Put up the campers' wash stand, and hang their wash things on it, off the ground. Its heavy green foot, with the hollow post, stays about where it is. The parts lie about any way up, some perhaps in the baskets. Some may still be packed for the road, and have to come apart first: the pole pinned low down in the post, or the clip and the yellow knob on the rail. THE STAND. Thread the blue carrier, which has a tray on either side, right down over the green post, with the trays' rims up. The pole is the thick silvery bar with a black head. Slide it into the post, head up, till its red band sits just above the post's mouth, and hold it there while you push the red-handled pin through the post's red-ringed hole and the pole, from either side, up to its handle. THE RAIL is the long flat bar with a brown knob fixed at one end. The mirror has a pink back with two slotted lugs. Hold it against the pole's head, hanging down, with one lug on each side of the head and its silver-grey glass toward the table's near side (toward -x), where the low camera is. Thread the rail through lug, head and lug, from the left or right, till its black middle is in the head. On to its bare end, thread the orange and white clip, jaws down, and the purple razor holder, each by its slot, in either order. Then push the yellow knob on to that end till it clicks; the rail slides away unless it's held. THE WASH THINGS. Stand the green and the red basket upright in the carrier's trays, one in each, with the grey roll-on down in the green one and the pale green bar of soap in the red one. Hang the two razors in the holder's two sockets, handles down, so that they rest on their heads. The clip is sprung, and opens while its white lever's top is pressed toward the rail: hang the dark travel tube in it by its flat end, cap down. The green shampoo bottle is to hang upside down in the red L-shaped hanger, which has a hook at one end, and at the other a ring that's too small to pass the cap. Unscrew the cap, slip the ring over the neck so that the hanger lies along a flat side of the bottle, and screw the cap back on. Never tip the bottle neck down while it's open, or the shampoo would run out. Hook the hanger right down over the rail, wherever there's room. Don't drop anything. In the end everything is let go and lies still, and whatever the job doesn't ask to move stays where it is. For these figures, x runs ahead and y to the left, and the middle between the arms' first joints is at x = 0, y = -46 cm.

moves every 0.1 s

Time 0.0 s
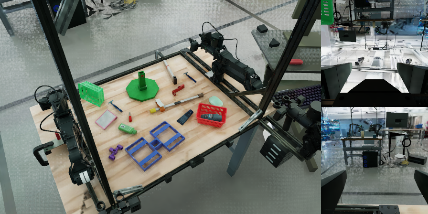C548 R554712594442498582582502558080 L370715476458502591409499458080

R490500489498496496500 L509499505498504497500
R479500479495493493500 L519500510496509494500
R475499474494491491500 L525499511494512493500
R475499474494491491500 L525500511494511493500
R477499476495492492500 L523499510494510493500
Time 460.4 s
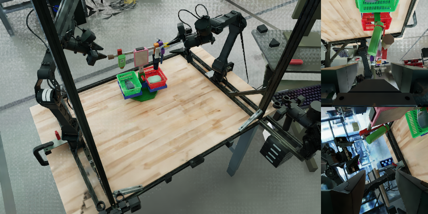C548 R509672499405533497532592479035 L434674494575555537460492591057

L494501495502500498500
L495500496502500498500
L496500496
L497500497501500498500
L497500497
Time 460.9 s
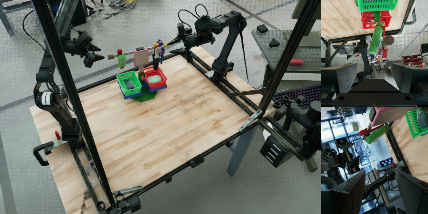C548 R509672499405533497532592479035 L432674492576552539460491591057

L496501497501500498500
L497500498
hold
hold
hold
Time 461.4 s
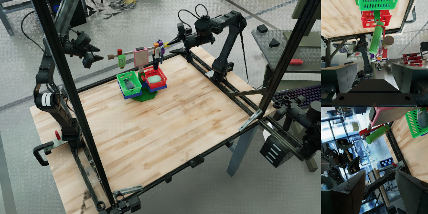C548 R509672499405533497532592479035 L430674492577550539459491591057

hold
hold
hold
hold
hold
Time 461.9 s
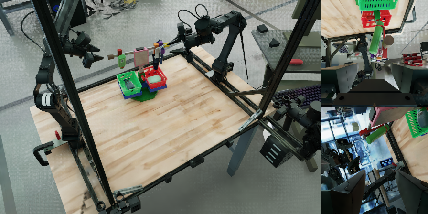C548 R509672499405533497532592479035 L430674492577550539460491591057

hold
hold
hold
hold
hold
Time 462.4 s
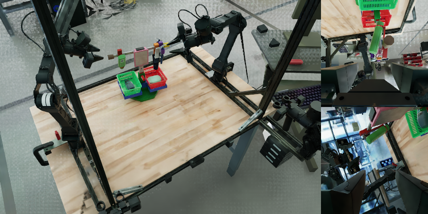C548 R509672499405533497532592479035 L431674492577550539460491591057

done
